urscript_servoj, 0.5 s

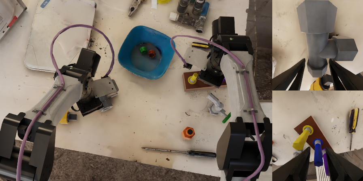R joints 8 134 114 -70 1 -65, 452 -167 70, 1 -1 -100, 96 -28 2, 39. L joints -6 109 64 -45 0 48, 319 196 22, 0 0 -100, -81 -58 0, 58. Camera 142 12 990, 23 4 -97, 17 -99 0
servoj([0.1401, 2.3345, 1.9957, -1.2205, 0.0088, -1.1416]) # right
rq_move(145) # right
servoj([-0.1094, 1.8973, 1.1118, -0.7815, -0.0003, 0.8424]) # left
rq_move(90) # left

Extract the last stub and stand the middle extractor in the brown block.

rq_move(255) # right
servoj([-0.1095, 1.8973, 1.1118, -0.7822, 0.0005, 0.8424]) # left
rq_move(255) # left
